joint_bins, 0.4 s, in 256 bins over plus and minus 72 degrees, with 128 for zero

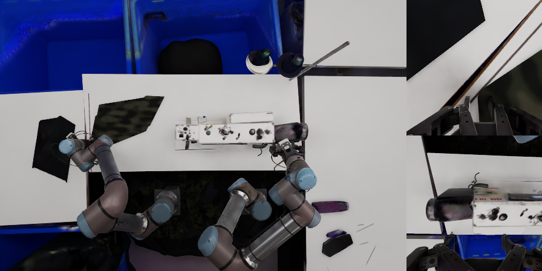R joints 45 -126 111 -94 -70 -42, 374 -337 409, 45 3 -89, -1 100 3, 87. L joints 129 -62 106 -134 -90 177, 367 749 17, 0 0 -100, 69 -73 0, 37. Camera 400 56 1696, 1 -1 -100, -1 -100 1

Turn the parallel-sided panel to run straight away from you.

128 128 128 128 128 128 254 128 128 128 128 128 128 110
